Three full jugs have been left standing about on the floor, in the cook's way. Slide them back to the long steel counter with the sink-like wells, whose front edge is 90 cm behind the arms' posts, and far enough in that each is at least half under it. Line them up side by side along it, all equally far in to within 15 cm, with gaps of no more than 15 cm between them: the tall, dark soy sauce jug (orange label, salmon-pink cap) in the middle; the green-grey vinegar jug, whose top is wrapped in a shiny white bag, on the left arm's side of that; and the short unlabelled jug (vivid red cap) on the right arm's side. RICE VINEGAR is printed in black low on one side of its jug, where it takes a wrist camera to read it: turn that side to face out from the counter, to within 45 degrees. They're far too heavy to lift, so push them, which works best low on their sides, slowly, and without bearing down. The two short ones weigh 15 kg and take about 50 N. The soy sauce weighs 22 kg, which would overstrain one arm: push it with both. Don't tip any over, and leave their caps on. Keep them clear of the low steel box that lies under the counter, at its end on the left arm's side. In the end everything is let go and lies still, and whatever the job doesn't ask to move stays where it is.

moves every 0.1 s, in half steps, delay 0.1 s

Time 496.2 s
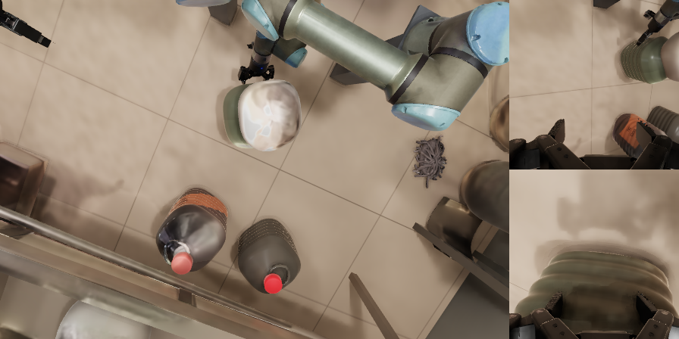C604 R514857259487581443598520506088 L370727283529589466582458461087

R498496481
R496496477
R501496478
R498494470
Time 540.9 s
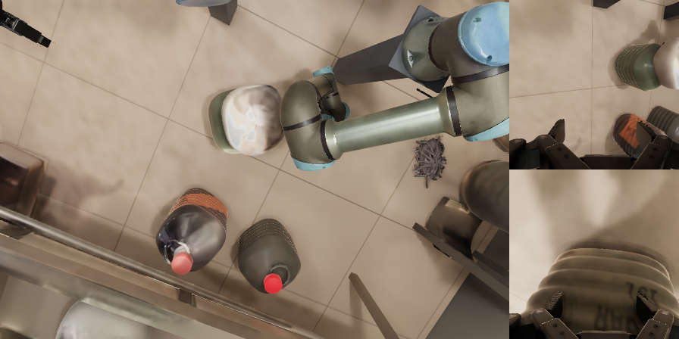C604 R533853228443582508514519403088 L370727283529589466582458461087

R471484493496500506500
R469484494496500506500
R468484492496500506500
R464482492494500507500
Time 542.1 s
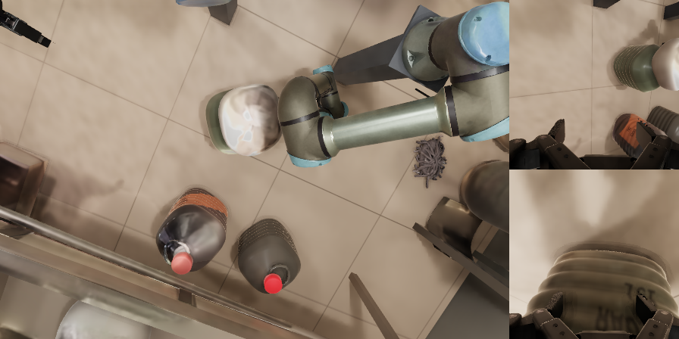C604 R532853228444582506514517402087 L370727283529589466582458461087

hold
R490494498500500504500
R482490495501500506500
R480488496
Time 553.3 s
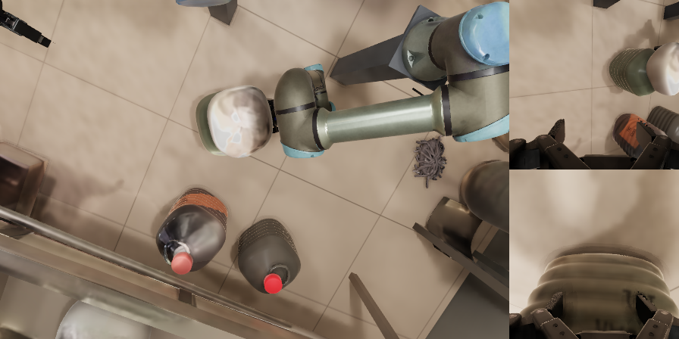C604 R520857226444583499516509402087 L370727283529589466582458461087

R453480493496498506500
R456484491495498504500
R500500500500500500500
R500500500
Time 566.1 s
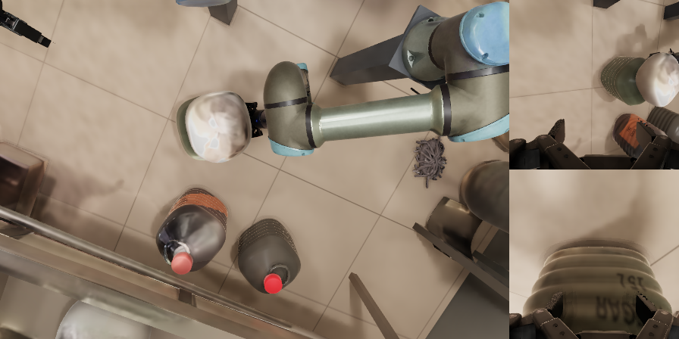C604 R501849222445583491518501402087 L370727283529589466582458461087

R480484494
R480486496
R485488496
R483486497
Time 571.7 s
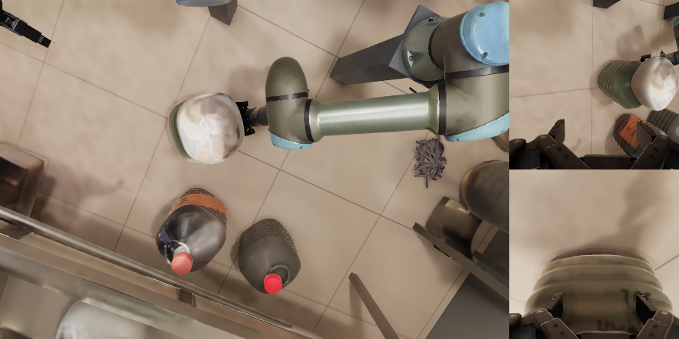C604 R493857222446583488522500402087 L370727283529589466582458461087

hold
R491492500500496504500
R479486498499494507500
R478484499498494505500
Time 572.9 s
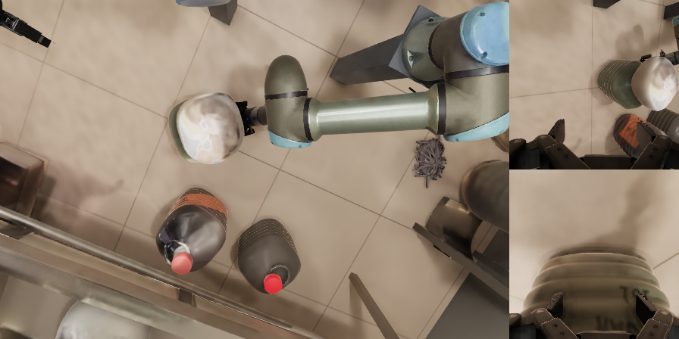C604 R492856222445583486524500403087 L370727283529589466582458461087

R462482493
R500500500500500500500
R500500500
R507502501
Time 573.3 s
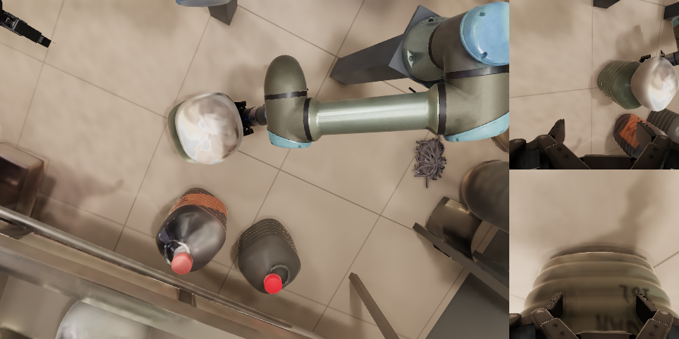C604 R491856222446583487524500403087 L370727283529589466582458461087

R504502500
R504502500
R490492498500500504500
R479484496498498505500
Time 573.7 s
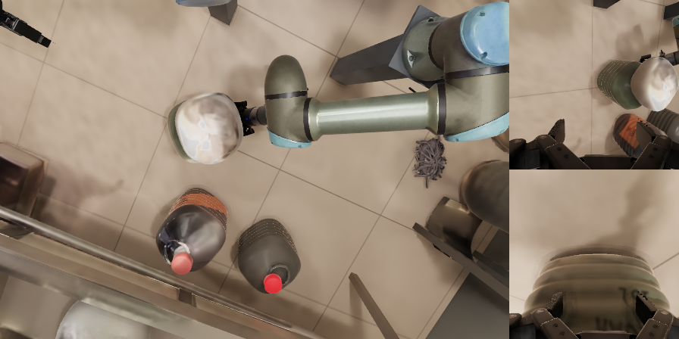C604 R492856222446583487524500403087 L370727283529589466582458461087

R479484496
R483486497
R484486498
R479482498
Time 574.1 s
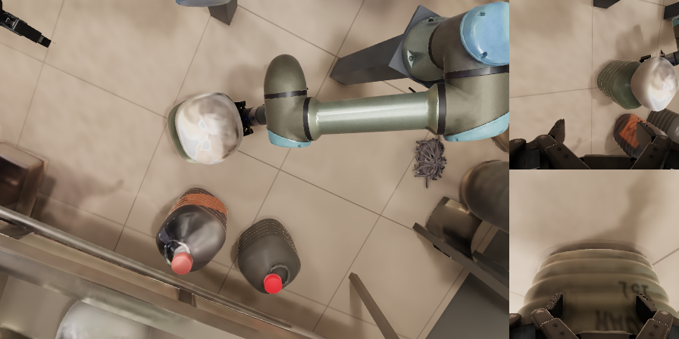C604 R490855221445582486525500403088 L370727283529589466582458461087

R477484497
R474484496
R472482495
R469482494
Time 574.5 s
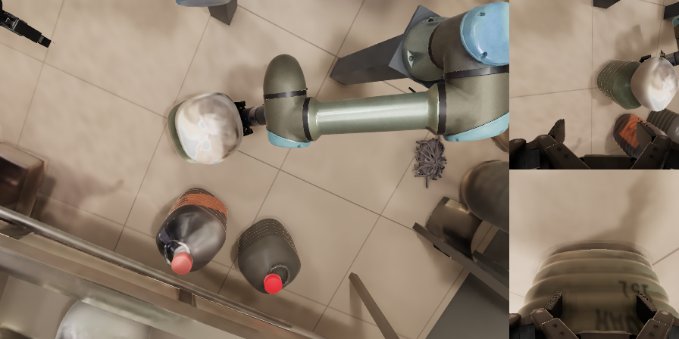C604 R490855222446583486525500403088 L370727283529589466582458461087

R468480492
R468480492
R466478493
R464478494499498507500
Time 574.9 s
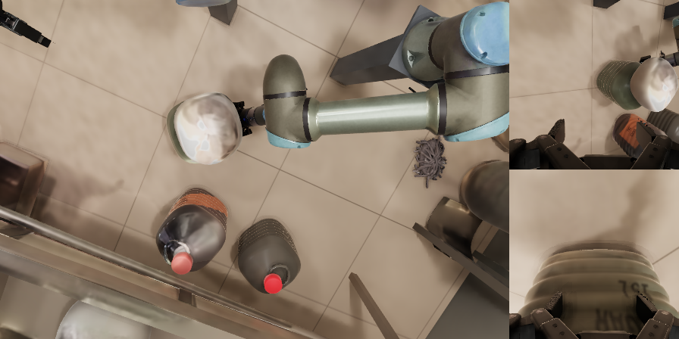C604 R489854221446583486525500403088 L370727283529589466582458461087

R464476494499498507500
R463476495499498507500
R455476494501498506500
R500500500500500500500
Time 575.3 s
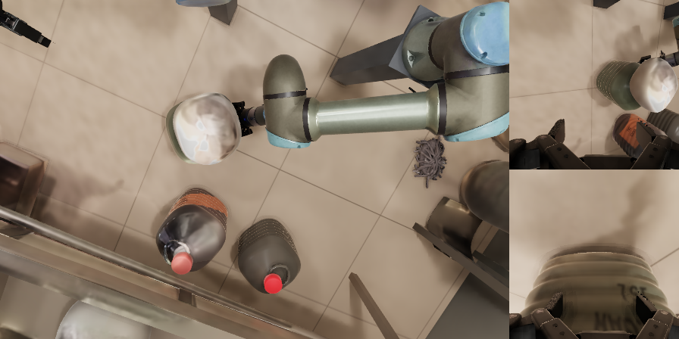C604 R489854221446583486525500403087 L370727283529589466582458461087

R500500500
R505498502
hold
hold
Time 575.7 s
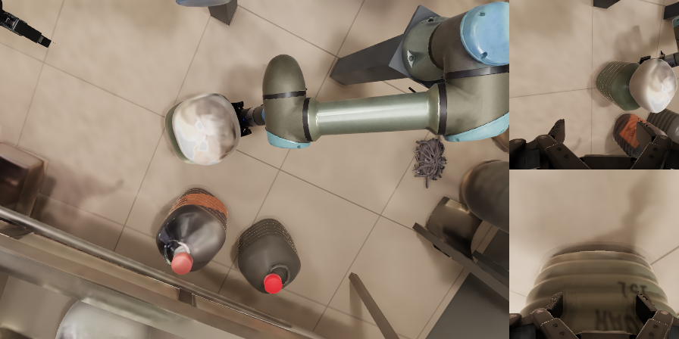C604 R489854221446583486525500403087 L370727283529589466582458461087

R486488498500498504500
R477482497499498507500
R475482498499498507500
R480486500
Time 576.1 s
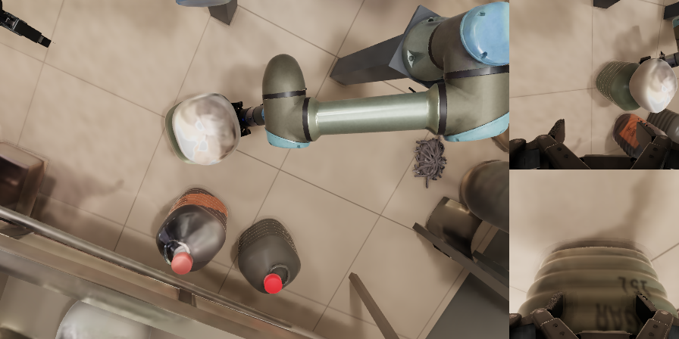C604 R488853221445582485526500403087 L370727283529589466582458461087

R473482499
R472480497
R474480496
R472478495
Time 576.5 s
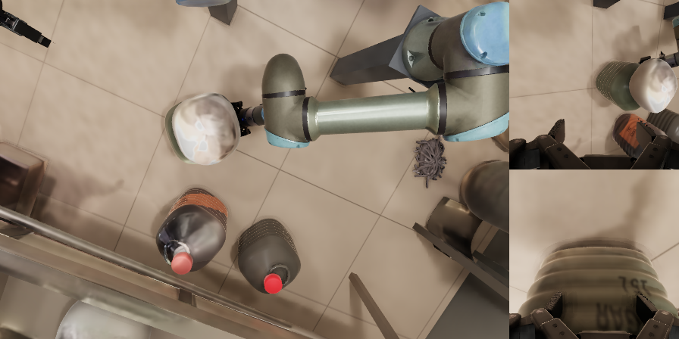C604 R487853221446583485526500403088 L370727283529589466582458461087

R467478495
R464478494
R464478494
R464478494
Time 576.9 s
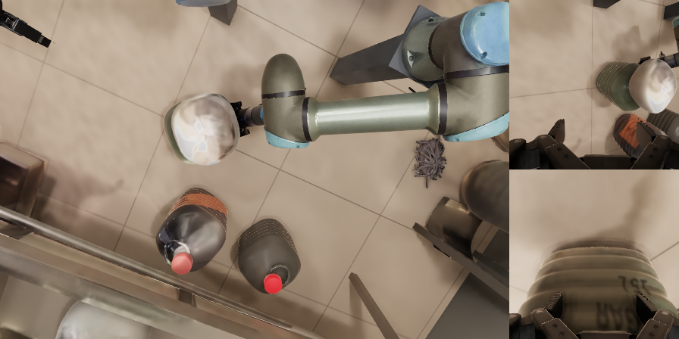C604 R486852221446583485526500403088 L370727283529589466582458461087

R465478496
R465478496500498504500
R463478497500498504500
R456474496499498507500
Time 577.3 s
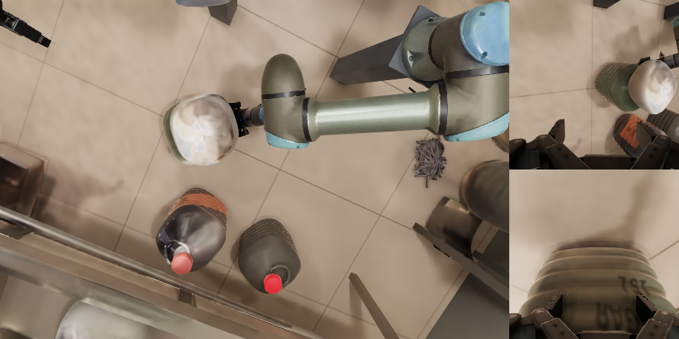C604 R486852221446583485526500403088 L370727283529589466582458461087

R458478495500496504500
R447470493499496507500
R455476494498498505500
R500500500500500500500
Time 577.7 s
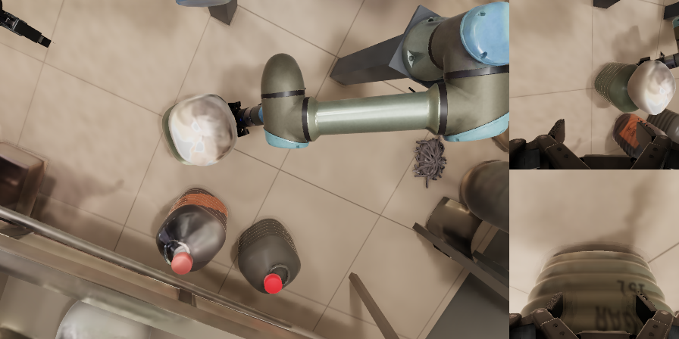C604 R485852221447583485527500404087 L370727283529589466582458461087

R500500500500500500500
R503500503
hold
R504502500
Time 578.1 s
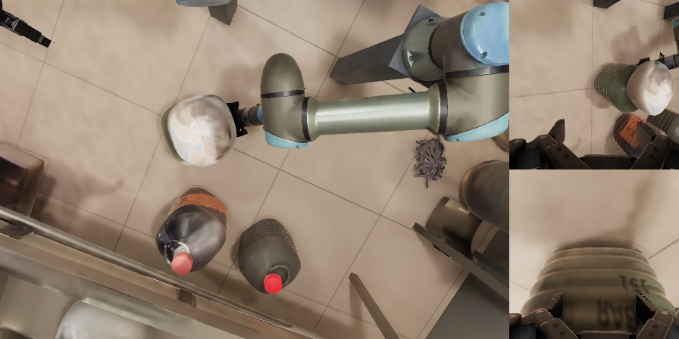C604 R484851221446583485527500404087 L370727283529589466582458461087

R493492499499498503500
R481484497499494503500
R479484498
R482486499
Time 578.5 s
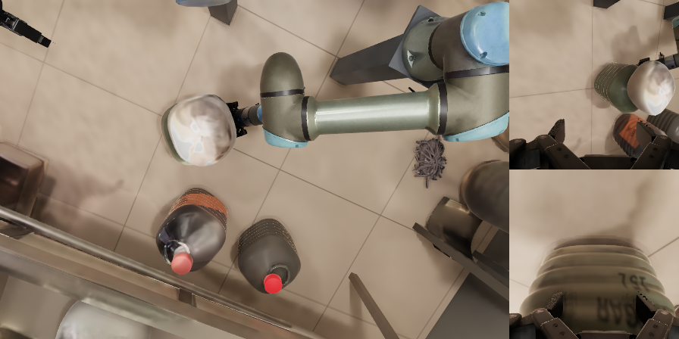C604 R484850221446583484529500404088 L370727283529589466582458461087

R479484498
R476480500
R472478497
R470478496
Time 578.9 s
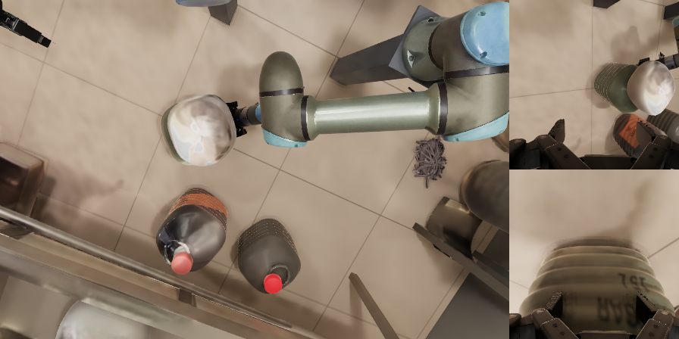C604 R483850221448584484529500404088 L370727283529589466582458461087

R469478494499500507500
R468480492499500507500
R466478493499500507500
R468480492
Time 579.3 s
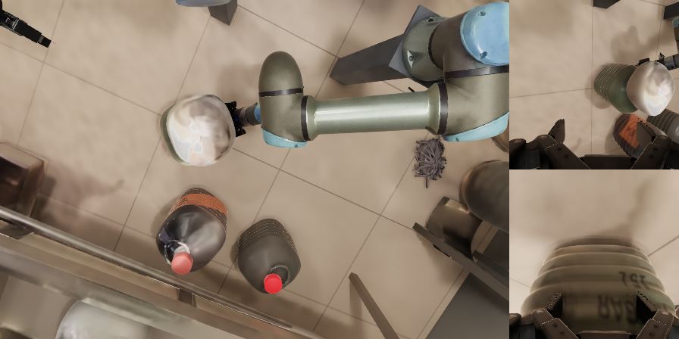C604 R482850221447583484529500404088 L370727283529589466582458461087

R469480494
R462478493500498504500
R464480492
R450474492498496505500
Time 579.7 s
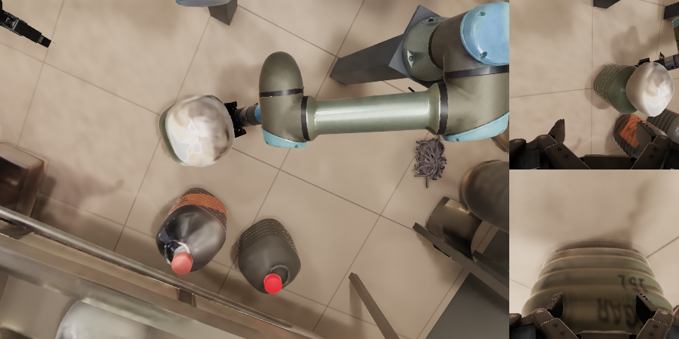C604 R482850221447583484529500404087 L370727283529589466582458461087

R457480493
R500500500500500500500
R500500500
R508500503
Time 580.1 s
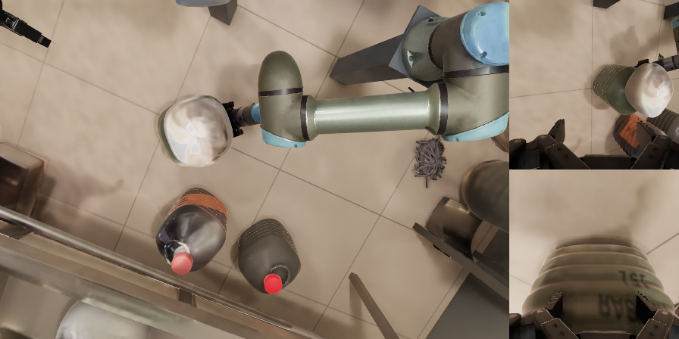C604 R480849221448584484530500405087 L370727283529589466582458461087

hold
hold
hold
R490490498498500505500
R480482494497500508500
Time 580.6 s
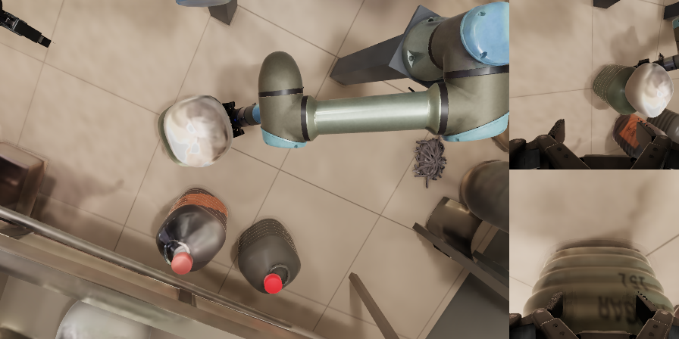C604 R481849221447583484529500404087 L370727283529589466582458461087

R478482495497500508500
R484486494
R480484496
R478480495
R475480494
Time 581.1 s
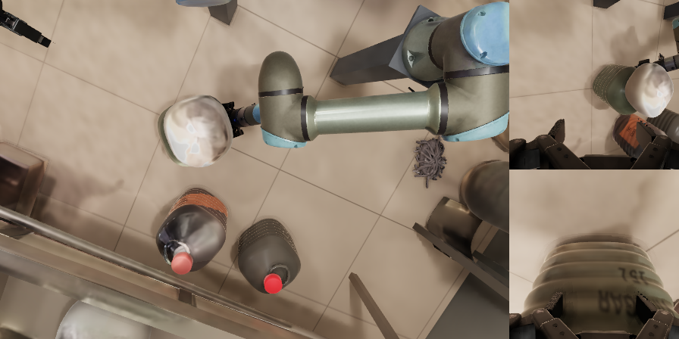C604 R480848220446582483529500404088 L370727283529589466582458461087

R473478493
R470480492
R460476489
R465480490
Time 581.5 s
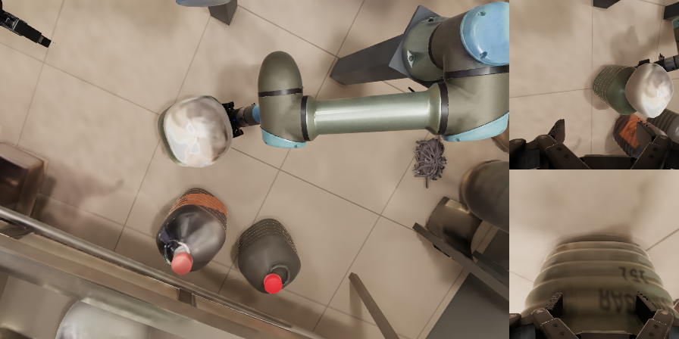C604 R480848220446583483529500404088 L370727283529589466582458461087

R455474492
R457480487
R459478492500498504500
R457482488
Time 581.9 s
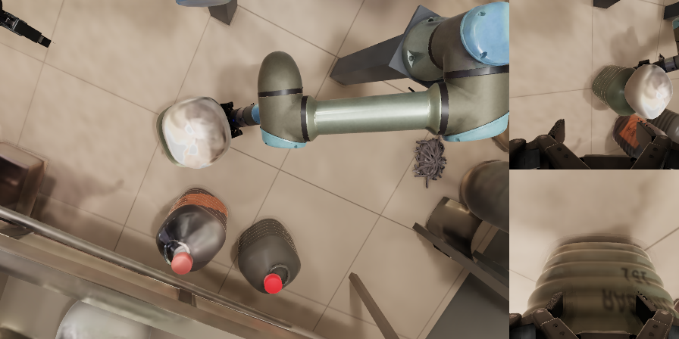C604 R478847220446583483529500404088 L370727283529589466582458461087

R462478493
R457482488499496503500
R500500500500500500500
R500500500
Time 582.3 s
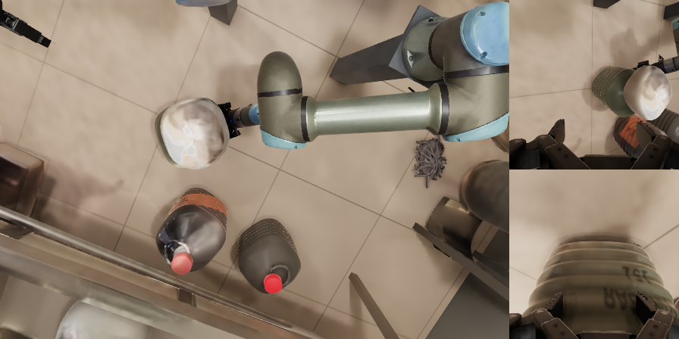C604 R475846219446583483530500405088 L370727283529589466582458461087

R511500504
R505500502
R504502500
R509512500
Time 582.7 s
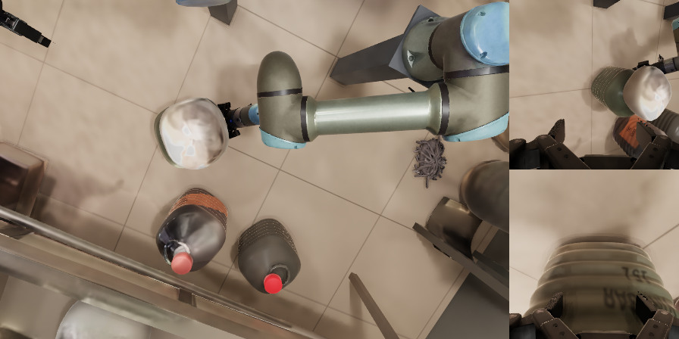C604 R476846220446583484529500404087 L370727283529589466582458461087

R511524500499500503500
R513534499
R513534499
R510524498
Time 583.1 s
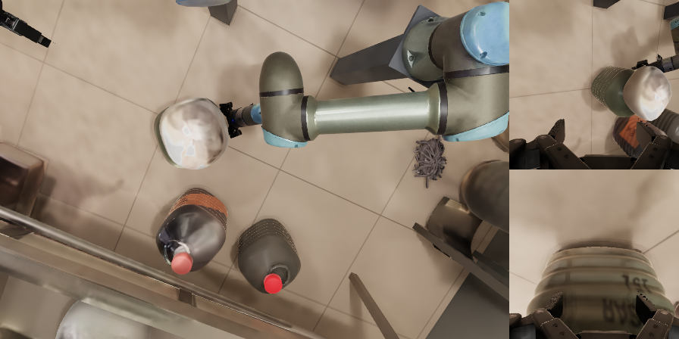C604 R478850220445582483529500404087 L370727283529589466582458461087

R507526497
R505530496
R505538496
R505534496
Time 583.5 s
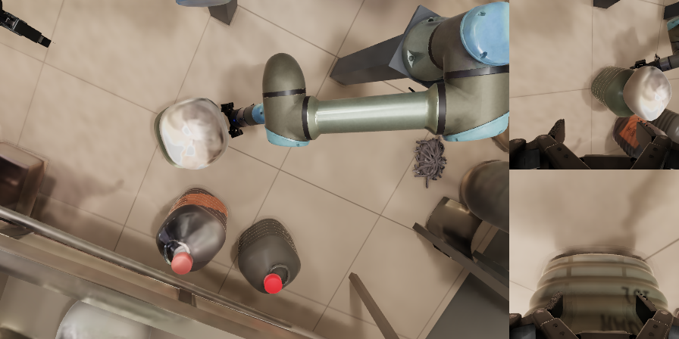C604 R479856219445582483529500404087 L370727283529589466582458461087

R493522494
R483510492
R476494491
R477486493
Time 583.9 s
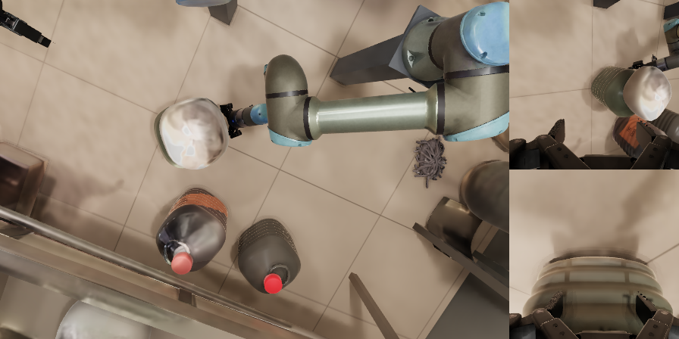C604 R477859218445582483529500404087 L370727283529589466582458461087

R480482494
R483486497
R480482496
R478480495
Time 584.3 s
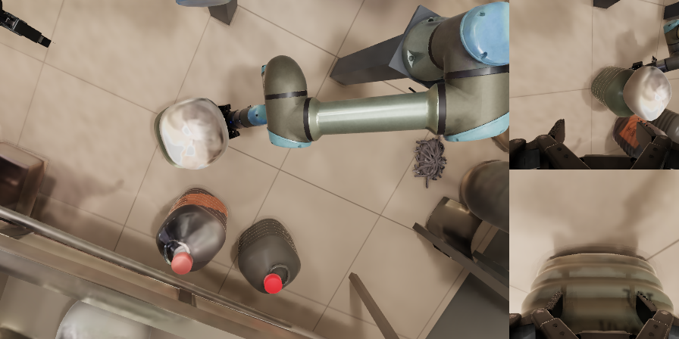C604 R476858218447583484529500404088 L370727283529589466582458461087

R475480494
R473480493
R467480491
R460476489499498507500
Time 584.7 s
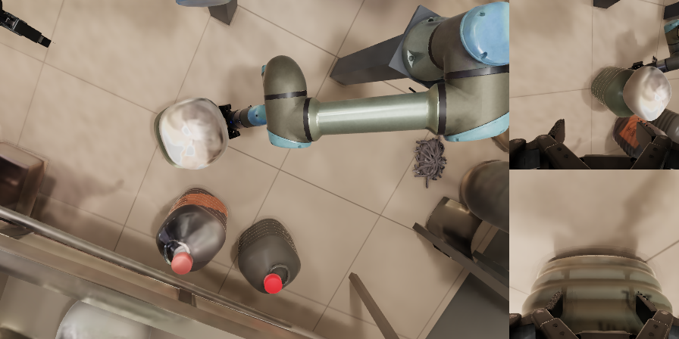C604 R476857218447583484529500404087 L370727283529589466582458461087

R462480489
R455476487499496507500
R461480487498496505500
R500500500500500500500
